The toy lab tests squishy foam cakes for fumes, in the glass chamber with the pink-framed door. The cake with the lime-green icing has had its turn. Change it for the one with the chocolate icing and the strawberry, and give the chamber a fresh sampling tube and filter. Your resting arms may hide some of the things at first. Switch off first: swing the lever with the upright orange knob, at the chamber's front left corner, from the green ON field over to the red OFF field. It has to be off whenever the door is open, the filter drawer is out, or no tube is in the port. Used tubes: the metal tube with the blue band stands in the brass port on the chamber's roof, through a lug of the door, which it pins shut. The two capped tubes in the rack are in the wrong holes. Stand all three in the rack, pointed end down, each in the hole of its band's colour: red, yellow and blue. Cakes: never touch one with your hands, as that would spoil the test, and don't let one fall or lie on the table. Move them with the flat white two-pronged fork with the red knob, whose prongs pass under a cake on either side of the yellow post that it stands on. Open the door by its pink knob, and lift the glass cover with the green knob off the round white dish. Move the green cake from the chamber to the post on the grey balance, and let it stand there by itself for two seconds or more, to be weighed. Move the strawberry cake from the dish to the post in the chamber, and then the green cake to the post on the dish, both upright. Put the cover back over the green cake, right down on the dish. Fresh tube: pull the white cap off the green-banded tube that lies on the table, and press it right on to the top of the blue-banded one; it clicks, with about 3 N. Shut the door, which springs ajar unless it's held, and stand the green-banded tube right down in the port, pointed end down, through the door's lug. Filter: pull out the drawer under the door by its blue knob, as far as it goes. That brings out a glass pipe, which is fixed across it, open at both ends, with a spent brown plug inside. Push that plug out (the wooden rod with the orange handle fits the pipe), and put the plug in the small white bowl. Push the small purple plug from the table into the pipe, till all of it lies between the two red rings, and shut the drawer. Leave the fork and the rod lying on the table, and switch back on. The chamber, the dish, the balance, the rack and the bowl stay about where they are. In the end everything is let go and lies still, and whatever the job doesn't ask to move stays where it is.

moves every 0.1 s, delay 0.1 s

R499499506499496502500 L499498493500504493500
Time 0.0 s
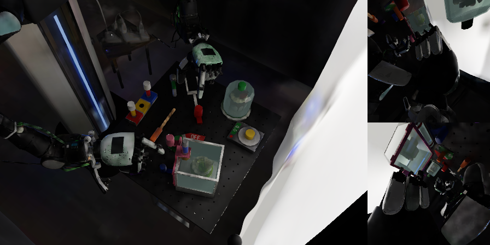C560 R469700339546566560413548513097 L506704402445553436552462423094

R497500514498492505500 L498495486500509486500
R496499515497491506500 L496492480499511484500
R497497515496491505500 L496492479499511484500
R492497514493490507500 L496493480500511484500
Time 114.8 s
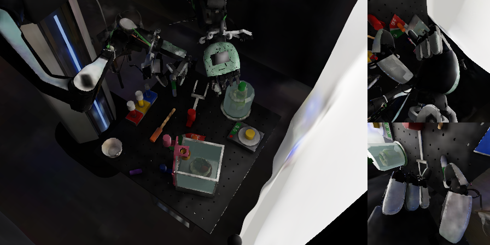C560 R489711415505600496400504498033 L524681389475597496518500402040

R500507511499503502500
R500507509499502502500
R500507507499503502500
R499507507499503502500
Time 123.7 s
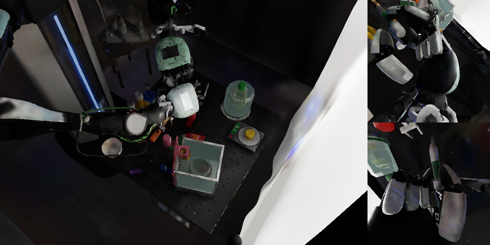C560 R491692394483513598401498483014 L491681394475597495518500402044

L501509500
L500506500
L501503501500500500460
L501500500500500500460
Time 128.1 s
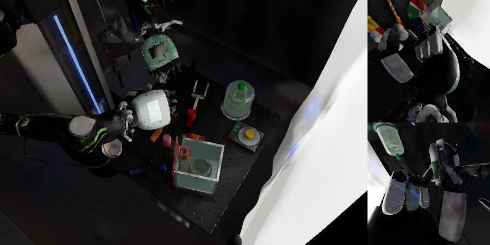C560 R475667371497512599400498497014 L479685399476597490543501410022

R501480473500506499491 L481517507501491499490
R502475469500507499491 L476521510502490499490
R502484476499505499491 L482515507502496499490
R506490474498506498491 L482514506502496499490
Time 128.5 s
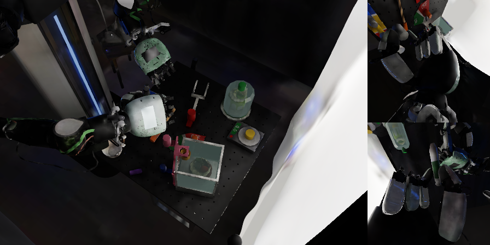C560 R475660362504512599400498504014 L473691402478597488555502417022

R509492470500507499491 L480516507501491499490
R511490464500508499491 L476521509502489499490
R515496462500508499491 L480515505502496500490
R517503464500507499491 L488506501
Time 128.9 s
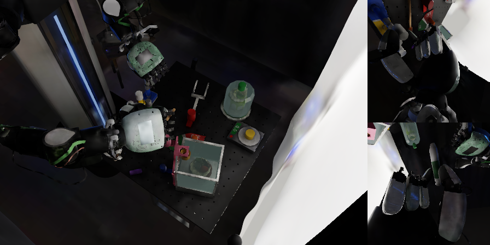C560 R478657350513512598401500513014 L467697405481597486566502425022

R518507466500507501491 L496500499
R512506480500504501491
R514507481500504500491
R517511477501505500491
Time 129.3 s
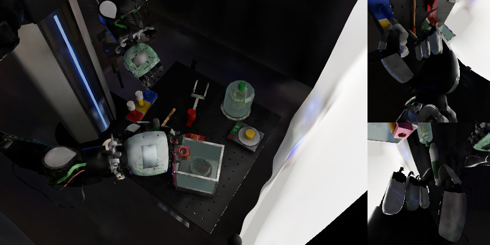C560 R483658338521512597402501521014 L465698405480597487565503424022

R518514474500506501491
R514511480500505502491
R512509484500504501491
R511508486500503500491
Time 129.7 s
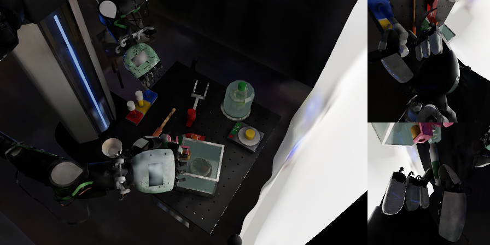C560 R488662330528512595404500528014 L465698405480597487565503424022

R511507487
R509507489500502501491
R508506492
R507505495501502500491
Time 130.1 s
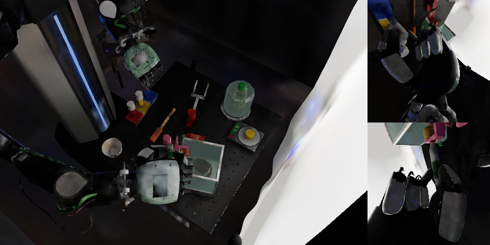C560 R491664324531512594405501531014 L465698405480597487565503424022

R506504495
R505505495
R505504494500501501491
R505504494
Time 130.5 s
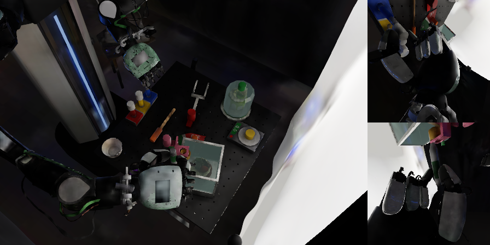C560 R492665322532511594405501533014 L465698405480597487565503424022

R504503497
R503502500
R502502502
R501502502
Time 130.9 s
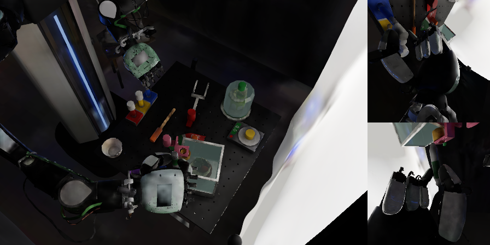C560 R493666321533511594406500533014 L465698405480597487565503424022

hold
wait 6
L502502500
L504503499499500499490
L503506499
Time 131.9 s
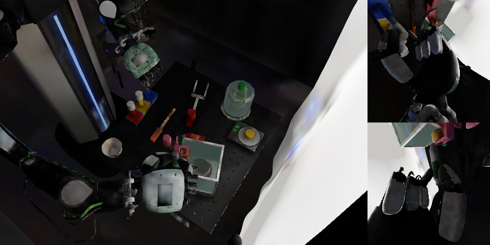C560 R493666321533511594406500533014 L466698405481597486565502424022

L502508501
L501510501
L501510501
L501509501
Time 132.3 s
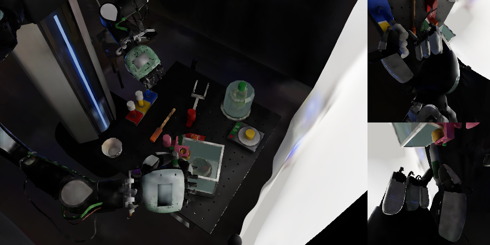C560 R493666321533511594406500533014 L466700405482597486565501424022

L500509500
L500507500
L499508501
L499510501
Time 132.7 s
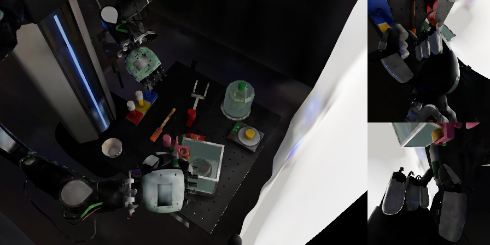C560 R493666321533511594406500533014 L467702404483597484565499424022

L499508501
L499506501
L499506502
L500504501
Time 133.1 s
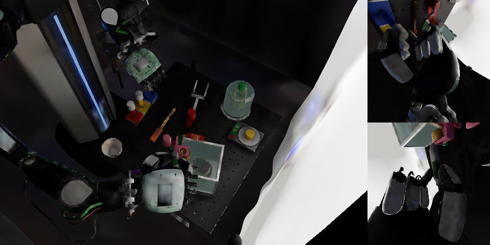C560 R493666321533511594406500533014 L467703404483597485565499424022

L500504501
L499504501
L500503501
L500503501
L499504501
L500503501
L500503501
L500503501
L500503501
L500503501
L500503501501500501529
L500503501501500501529
L499503501501500501520
L501498500499500499513
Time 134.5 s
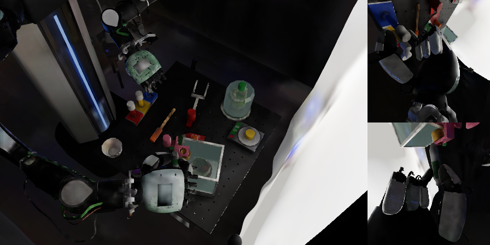C560 R493666321533511594406500533014 L466705405481597486564502423033

L501498499499500499509
L500498500500500500507
L500499500500500500505
L500499499499500500505
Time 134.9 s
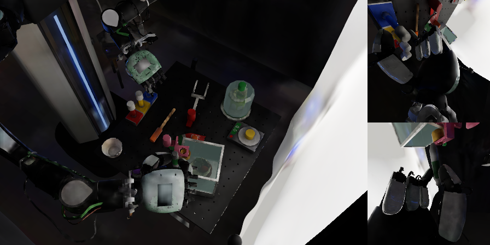C560 R493666321533511594406500533014 L466705405481597486565501424040

L500499500500500500505
L503479492500506495500
L506459482499511489500
L509455466497514487495
L510463458498514488495
L509474458500513490500
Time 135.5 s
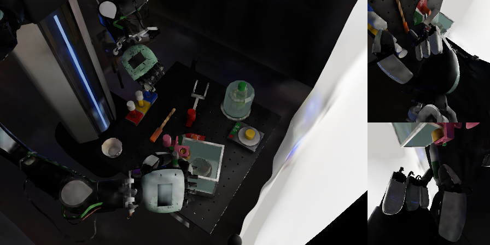C560 R493666321533511594406500533014 L470692398495599489552493415040

L508480461501512490500
L506486469501510492500
L505488469502510493504
L507487466503511491500
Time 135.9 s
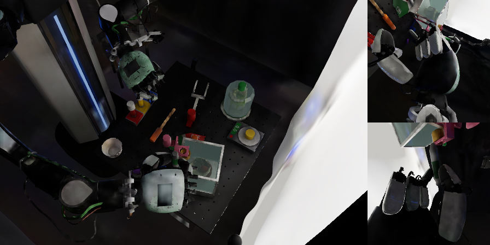C560 R493666321533511594406500533014 L474685385508599491537489408040

L505489470502509493500
L505491469502509493500
L507492466504511490500
L505494472503509493500
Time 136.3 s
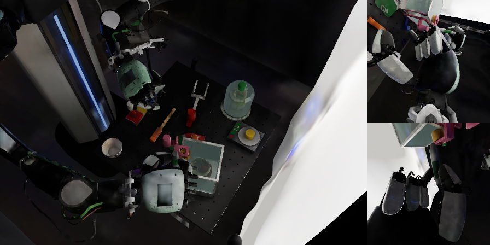C560 R493666321533511594406500533014 L478681373520598495522490403040

L504495471503509493500
L507496467504512490500
L504498472502509493500
L503498473502508494500
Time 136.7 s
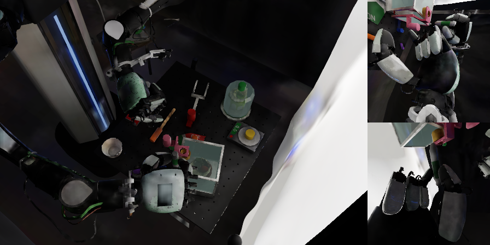C560 R493666321533511594406500533014 L481678362532595496508493401040

L505497472503509492500
L504497472502509493500
L501498482501505497500
L501501486501504498500
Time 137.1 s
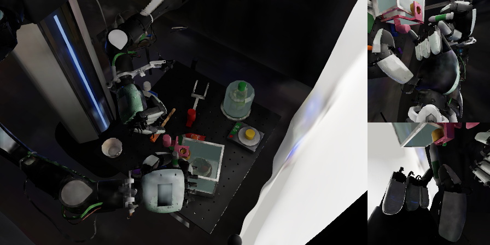C560 R493666321533511594406500533014 L483677353541591495497496400040

L502502486501505496500
L502502486501505496500
L501503489501504497500
L500503490501503498500
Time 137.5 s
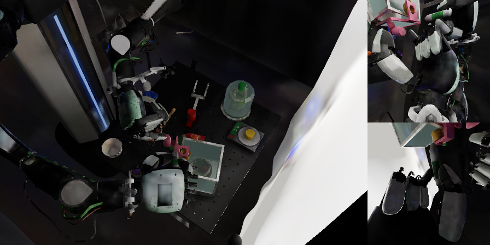C560 R493666321533511594406500533014 L485677349546589494491498400040

L500503491501503498500
L500503491501503498500
L501503492501503498500
L500503493501503498500
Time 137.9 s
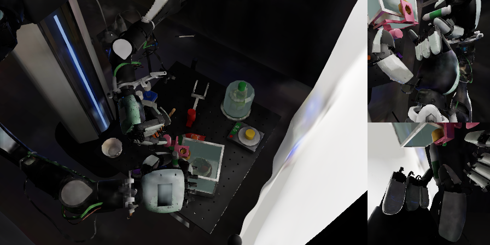C560 R493666321533511594406500533014 L486677345549587493487499401040

L499502496
L498502498
L498501499
L498501499
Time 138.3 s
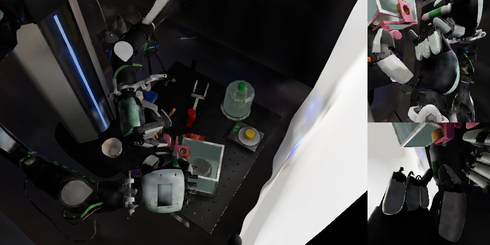C560 R493666321533511594406500533014 L486678344550586493485500401040

L499501499
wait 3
L500506500
L501511501
L501514501
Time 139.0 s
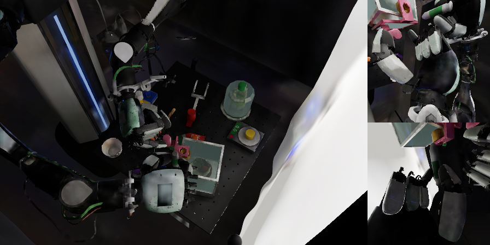C560 R493666321533511594406500533014 L485679344550587493485500401040

L502511501
L502508501
L501505501
L501505500
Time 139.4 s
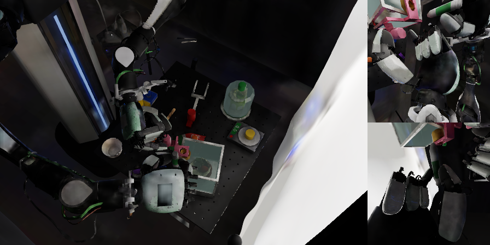C560 R493666321533511594406500533014 L486683344549587493485501401040

L502506500
L501507500
L500505500500500499460
L500502500500500499460
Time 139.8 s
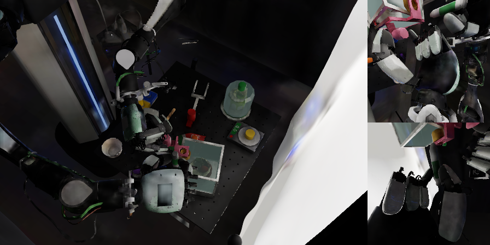C560 R493666321533511594406500533014 L486686344550586493485501401034

L500500500499500500474
L501499501500499500484
L501500501500499500484
L501499500500499500484
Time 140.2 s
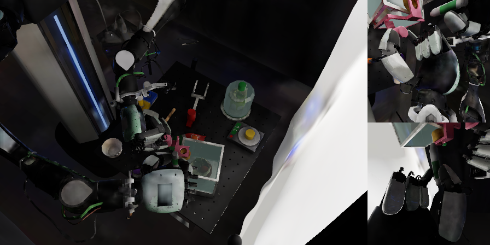C560 R493666321533511594406500533014 L486686344550586492485500401019

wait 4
L504500501
L507500501
L509500501
L509500501
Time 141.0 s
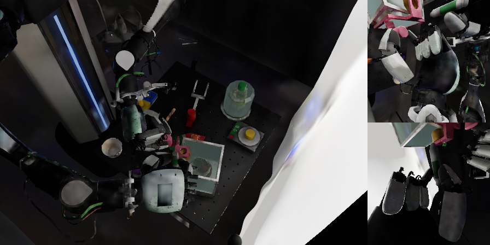C560 R493666321533511594406500533014 L486686344550586493485500401019

L510500501
L511500501
L510500501
L507500500
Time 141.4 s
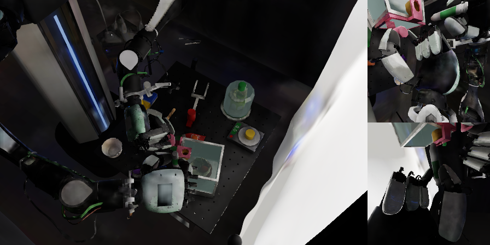C560 R493666321533511594406500533014 L488686344550586493485500401019

L506500500
L506500500
L506500501
L506500501
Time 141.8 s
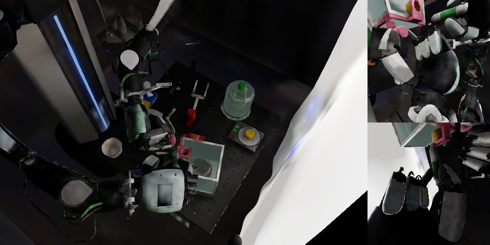C560 R493666321533511594406500533014 L488686344549587493485500401019

L505500500
L505500500
L505500501
L505500501
L505500500
L505500500
L505500501
L505500501
R504489507499501500491 L504500500
R508481514 L503500500
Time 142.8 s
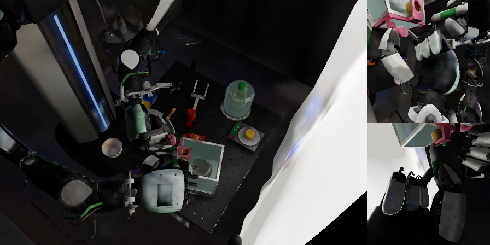C560 R493666321533512594406499533014 L488686344549587493484500401019

R509475517 L503500500
R506483511 L502500500
R505497509 L503500500
R505506508 L502500500
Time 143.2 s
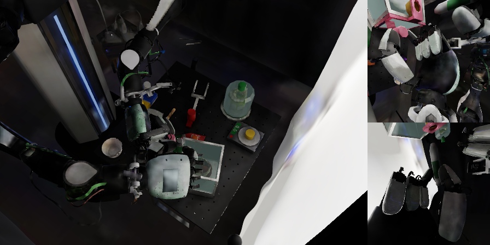C560 R497660326533512594406500533014 L488686344549587493485500401019

R505509509 L503500500
R504508508 L503500500
R503507507 L502500500
R503506506 L502500500
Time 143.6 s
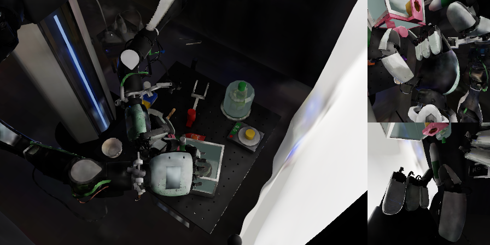C560 R498662328534512593406500534014 L488686344549587493485500401019

R503506507 L502500500
R503505506 L502500500
R503505506
R502503504 L502500500
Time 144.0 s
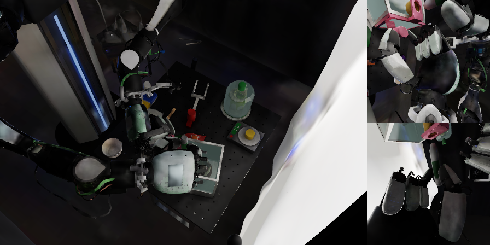C560 R499664330534512593406500534014 L488686344549587493485500401019

R501501502 L502500500
L502500500
L502500500
L502500500
L502500500
L502500500
L502500500
hold
L502500500
L502500500
L502500500
L502500500
R501505502499501501491 L502500500
R502510503 L502500500
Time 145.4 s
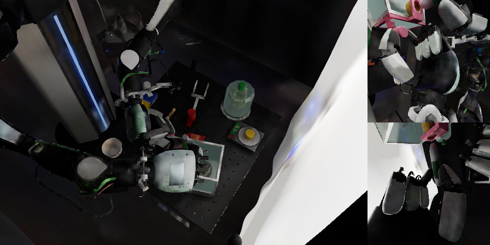C560 R500665331534513593406500534014 L488686344549587493485500401019

R501512503 L502500500
R500513502 L502500500
R500512501 L502500500
R500510501 L502500500
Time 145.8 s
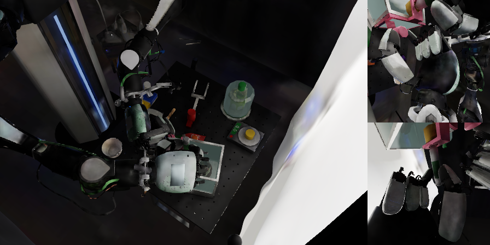C560 R500669332534514593406500534014 L488686344549587493485500401019

R500508500 L502500500
R500508501 L502500500
R500508501 L502500500
R501509501 L502500500
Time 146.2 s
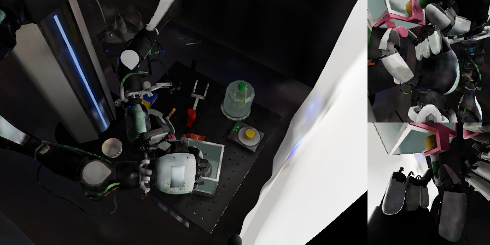C560 R500672332534512593406500535014 L488686344549587493485500401019

R501508500 L502500500
R501507501 L502500500
R501504502 L502500500
R501504502 L502500500
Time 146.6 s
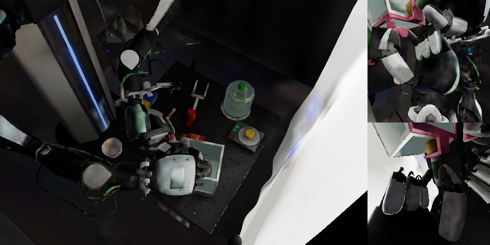C560 R500673332534512593406500535014 L488686344549587493485500401019

R501504502 L502500500
R501504502 L502500500
R501503501 L502500500
R501503501 L502500500
R501503501 L502500500
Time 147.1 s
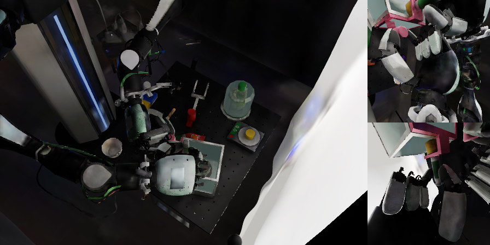C560 R500673332534511593406500535014 L488686344549587493485500401019

R500503501 L502500500
R501503500 L502500500
R500502500 L502500500
R500502500 L502500500
R500502500 L502500500
R500502500 L502500500
R500502500 L502500500
R500502500 L502500500
R500502500 L502500500
R500502500 L502500500
R500501500 L502500500
R500500500 L502500500
R500500500499500501514 L502500500
R500500500499500501508 L502500500
L502500500
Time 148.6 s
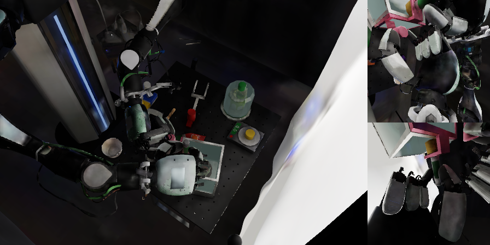C560 R500673332535512593406499535014 L488686344549587493485500401019

L502500500
R498495499 L502500500
R498495498 L502500500
R499496498501500499520 L502500500
